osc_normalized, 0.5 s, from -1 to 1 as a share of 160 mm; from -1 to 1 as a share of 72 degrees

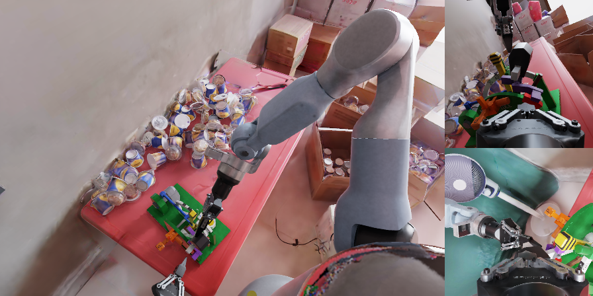R 336 -88 205, 1 82 -57, 50 -50 -71, 0. L 343 -28 119, 25 -93 -26, -87 -10 -48, 0. Camera 149 61 906, 34 -50 -80, -82 -57 0

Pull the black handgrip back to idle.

[-0.007, -0.002, 0.002, 0.000, 0.000, 0.000, 1.00, -0.002, 0.003, 0.002, 0.000, 0.000, 0.000, 1.00]
